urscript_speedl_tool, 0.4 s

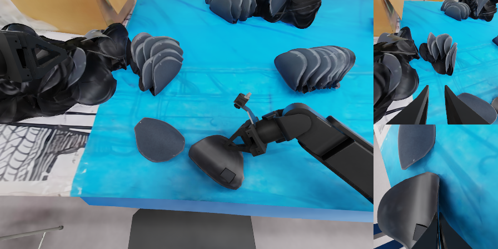R 112 415 176, -71 70 -6, 49 56 67, 2. L -250 206 277, 37 52 77, 93 -14 -34, 22. Base. Camera 451, 0 86 50, 100 0 0

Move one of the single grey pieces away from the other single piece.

speedl(in_tool([0.006, -0.007, -0.014, 0.03, -0.04, 0.05]), a=5) # right
rq_move(255) # right
speedl(in_tool([0.000, 0.000, 0.000, 0.00, 0.00, 0.00]), a=5) # left
rq_move(199) # left
set_base([0.000, 0.000, 0.000])
